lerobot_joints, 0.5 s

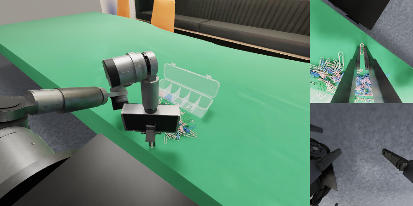R joints 68 -80 -88 -82 8 55 -5, 180 -379 -498, 10 -5 -99, 5 -100 6, 92. L joints -151 -87 153 -130 -80 127 32, 341 193 12, 0 0 -100, -52 85 -1, 8. Torso joints 344. Base. Head 35 42. Camera 130 32 447, 61 43 -67, 57 -82 0
{"right_j1.pos": 68.0, "right_j2.pos": -80.2, "right_j3.pos": -88.2, "right_j4.pos": -81.8, "right_j5.pos": 7.9, "right_j6.pos": 54.6, "right_j7.pos": -4.7, "right_grip.pos": 100, "left_j1.pos": -151.2, "left_j2.pos": -87.1, "left_j3.pos": 153.0, "left_j4.pos": -129.8, "left_j5.pos": -80.4, "left_j6.pos": 126.5, "left_j7.pos": 31.8, "left_grip.pos": 8, "t1.pos": 343.6, "forward.pos": 0.0, "left.pos": 0.0, "turn_left.pos": 0.0, "pan.pos": 35.0, "tilt.pos": 41.9}

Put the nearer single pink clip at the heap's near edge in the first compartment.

{"right_j1.pos": 68.0, "right_j2.pos": -80.2, "right_j3.pos": -88.2, "right_j4.pos": -81.8, "right_j5.pos": 7.9, "right_j6.pos": 54.6, "right_j7.pos": -4.8, "right_grip.pos": 100, "left_j1.pos": -152.2, "left_j2.pos": -87.1, "left_j3.pos": 151.9, "left_j4.pos": -128.9, "left_j5.pos": -82.2, "left_j6.pos": 126.8, "left_j7.pos": 32.0, "left_grip.pos": 3, "t1.pos": 343.6, "forward.pos": 0.0, "left.pos": 0.0, "turn_left.pos": 0.0, "pan.pos": 34.9, "tilt.pos": 41.9}
